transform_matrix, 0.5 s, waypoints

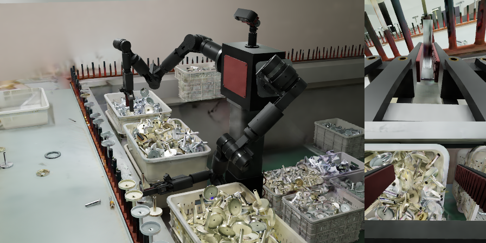R 435 -446 224, -2 -1 -100, -1 -100 1, 86. L 540 209 62, 99 16 -2, 15 -96 -24, 13. Camera 904 1671 935, -33 -88 -34, -94 35 0
right matrix: 1.000 -0.011 -0.022 0.435 -0.012 -1.000 -0.012 -0.446 -0.021 0.013 -1.000 0.224; gripper: 0.086
left matrix: 0.054 0.148 0.987 0.540 -0.238 -0.958 0.157 0.209 0.970 -0.244 -0.016 0.062; gripper: 0.013

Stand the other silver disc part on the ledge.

right matrix: 1.000 -0.012 -0.021 0.435 -0.012 -1.000 -0.013 -0.446 -0.021 0.013 -1.000 0.224
left matrix: -0.009 0.172 0.985 0.534 -0.006 -0.985 0.172 0.209 1.000 -0.005 0.010 0.051; gripper: 0.008
